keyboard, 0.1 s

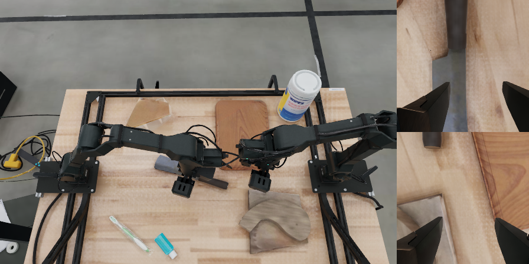R 189 901 292, -12 99 0, 31 3 95, 47. L -45 946 285, 0 100 -1, -29 -1 -96, 47. Camera 1024, -1 90 43, 100 2 0

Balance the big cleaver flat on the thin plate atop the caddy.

R> d2 w1 L> d6 f3 w1
